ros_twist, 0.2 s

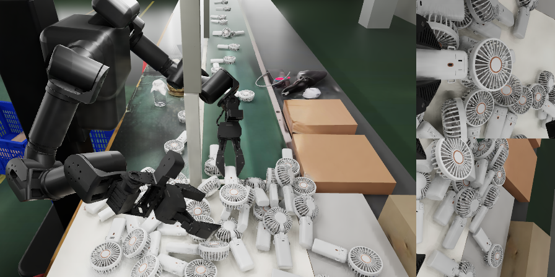R 376 -454 182, 76 30 -58, 36 -93 -1, 108. L 430 -221 120, 3 -70 -71, -100 -4 1, 38. Camera 369 -1012 804, -1 83 -56, 100 1 0

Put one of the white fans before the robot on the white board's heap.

right_twist: {linear: {x: 0.000, y: 0.000, z: 0.000}, angular: {x: 0.00, y: 0.00, z: 0.00}}
right_gripper: {position: 0.108}
left_twist: {linear: {x: 0.007, y: -0.019, z: -0.022}, angular: {x: 0.02, y: -0.02, z: 0.00}}
left_gripper: {position: 0.000}
